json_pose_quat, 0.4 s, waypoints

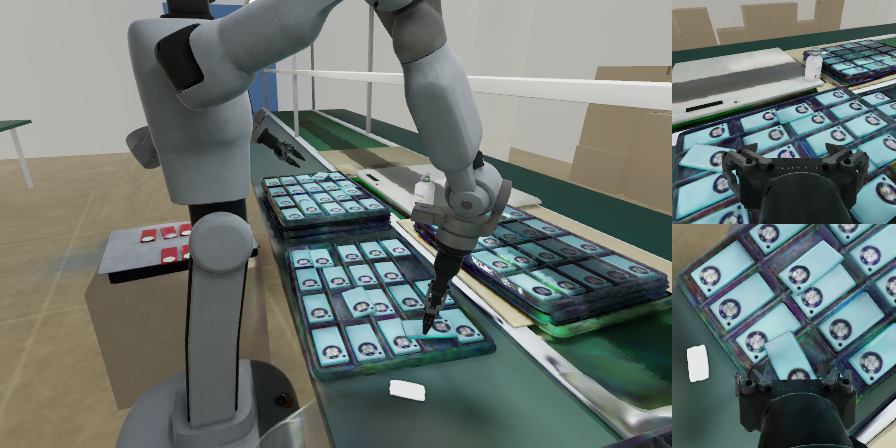R 395 -375 39, -14 11 -98, 64 77 0, 80. L 308 470 181, 76 -30 -57, -38 -93 -2, 102. Camera 32 -954 523, 25 89 -38, 96 -28 0
{"right": {"position": [0.395, -0.375, 0.039], "rotation": [0.083, -0.339, -0.937, -0.028], "gripper": 0.080}, "left": {"position": [0.308, 0.470, 0.181], "rotation": [0.079, 0.869, -0.174, 0.456], "gripper": 0.102}}

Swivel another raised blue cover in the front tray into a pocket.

{"right": {"position": [0.397, -0.374, 0.034], "rotation": [0.083, -0.333, -0.939, -0.030]}}
